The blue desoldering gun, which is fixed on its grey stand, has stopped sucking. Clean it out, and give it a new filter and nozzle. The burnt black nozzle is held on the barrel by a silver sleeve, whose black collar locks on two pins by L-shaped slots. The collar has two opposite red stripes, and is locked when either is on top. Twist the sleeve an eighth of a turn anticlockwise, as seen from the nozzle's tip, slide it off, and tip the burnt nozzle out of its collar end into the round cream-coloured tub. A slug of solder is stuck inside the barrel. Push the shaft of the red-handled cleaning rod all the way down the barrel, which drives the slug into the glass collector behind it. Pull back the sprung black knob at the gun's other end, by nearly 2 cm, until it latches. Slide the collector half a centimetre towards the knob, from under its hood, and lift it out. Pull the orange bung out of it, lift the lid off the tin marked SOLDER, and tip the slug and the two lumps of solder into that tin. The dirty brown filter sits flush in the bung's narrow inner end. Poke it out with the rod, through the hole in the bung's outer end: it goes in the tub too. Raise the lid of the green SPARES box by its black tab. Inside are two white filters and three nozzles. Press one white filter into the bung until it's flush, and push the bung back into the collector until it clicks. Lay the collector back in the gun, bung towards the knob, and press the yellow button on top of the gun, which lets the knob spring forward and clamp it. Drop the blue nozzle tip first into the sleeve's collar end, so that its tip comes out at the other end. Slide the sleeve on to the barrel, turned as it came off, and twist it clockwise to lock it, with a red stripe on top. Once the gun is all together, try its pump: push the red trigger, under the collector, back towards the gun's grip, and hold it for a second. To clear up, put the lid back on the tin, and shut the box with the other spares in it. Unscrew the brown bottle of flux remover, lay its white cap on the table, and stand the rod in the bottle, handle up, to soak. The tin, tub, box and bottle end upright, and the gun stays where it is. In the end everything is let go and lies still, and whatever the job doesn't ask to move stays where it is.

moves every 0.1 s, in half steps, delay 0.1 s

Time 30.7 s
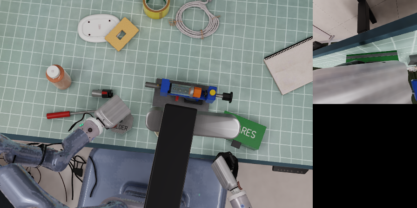C579 R565837268545562564419499558000e601765208 L468830299518597482572499570017e398734268

hold
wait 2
R481504526 L500474500
R459508551 L500448502
R444510562 L502452540498502500490
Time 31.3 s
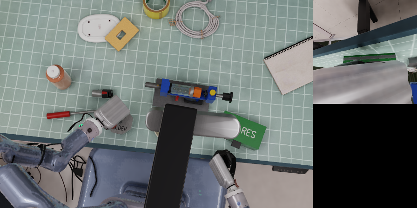C579 R563838272547561564419501559000e599768209 L468827298518597481571500570017e398732268

R444512562 L504470572496502498490
R467508544 L503488600498500500490
R487502528 L506500608500500500490
R506502515 L506510610502490500490
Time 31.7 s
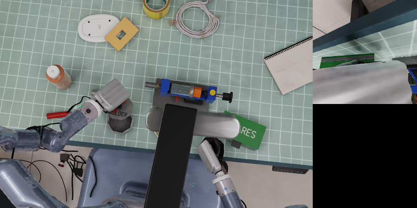C579 R555840282546561564419500559000e595771214 L468823313520595477571502571017e401725272

R513500511 L505520606504480502490
R517500508 L509528600506468501490
R517500508 L509532598508462503490
R513500507 L507536568504472500490
